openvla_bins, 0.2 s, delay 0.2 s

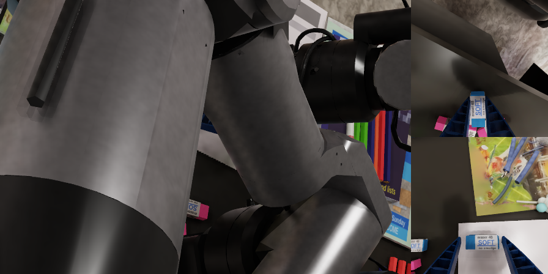R -20 -51 805, -86 3 50, 25 -84 49, 54. L -38 139 762, -46 22 86, -87 7 -49, 17. Camera 708, 49 -27 -83

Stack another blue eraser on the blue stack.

136 127 122 128 128 128 137 128 128 128 128 128 128 26
